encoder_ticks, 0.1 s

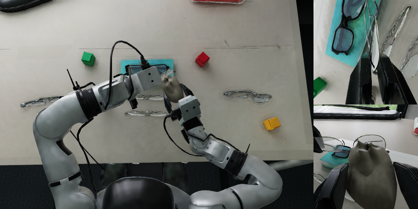R joints -28 -67 51 -35 62 -2 -34, 309 -75 117, 87 45 -22, 46 -89 0, 53. L joints -104 41 -83 5 -81 67 -7, 326 29 108, 33 -22 -92, -89 -41 -22, 7. Camera 128 -21 861, 18 -1 -98, 3 -100 1
1734,1284,2627,1651,2748,2031,1660,53,869,2511,1107,2103,1122,2810,1970,7

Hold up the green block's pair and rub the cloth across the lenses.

1820,1187,2606,1629,2742,1948,1700,36,867,2515,1100,2107,1139,2802,1940,0
